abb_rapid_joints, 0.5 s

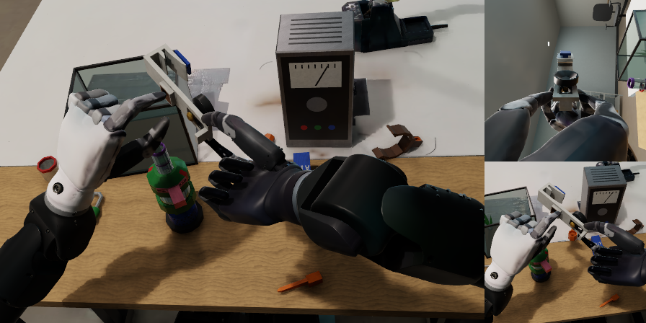R joints -57 -42 44 -44 157 -24 -64, 381 -12 299, 63 74 24, 16 18 -97, 31, tips -19 74 181, -21 130 190, -26 87 129, -44 91 126, -64 96 121. L joints -25 22 -25 -20 69 -2 29, 395 44 309, 64 -76 -5, -12 -17 98, 38, tips 10 93 158, 9 159 163, 19 114 109, 37 109 105, 54 114 103. Camera 12 -189 710, 60 23 -76, 19 -97 -14
T_ROB_R: MoveAbsJ [-56.6,-41.9,43.9,-44.3,157.5,-23.6,-64.4], vmax, fine, tool0;
T_ROB_R: g_MoveTo 31.5;
T_ROB_R: Set_thumb [-18.7,73.8,180.9];
T_ROB_R: Set_index [-20.8,130.2,189.7];
T_ROB_R: Set_middle [-26.3,87.1,128.5];
T_ROB_R: Set_ring [-43.8,90.8,126.4];
T_ROB_R: Set_little [-64.5,96.0,121.0];
T_ROB_L: MoveAbsJ [-24.7,21.7,-25.2,-20.0,69.5,-1.6,28.7], vmax, fine, tool0;
T_ROB_L: g_MoveTo 37.8;
T_ROB_L: Set_thumb [10.1,92.9,158.1];
T_ROB_L: Set_index [9.2,159.3,163.3];
T_ROB_L: Set_middle [19.4,114.2,109.3];
T_ROB_L: Set_ring [36.5,109.3,105.4];
T_ROB_L: Set_little [54.0,113.6,103.0];

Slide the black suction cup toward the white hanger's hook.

T_ROB_R: MoveAbsJ [-43.2,-53.9,40.4,-33.7,156.7,10.0,-43.5], vmax, fine, tool0;
T_ROB_R: g_MoveTo 0.0;
T_ROB_L: g_MoveTo 43.1;
T_ROB_L: Set_thumb [10.1,93.0,158.1];
T_ROB_L: Set_ring [36.5,109.4,105.2];
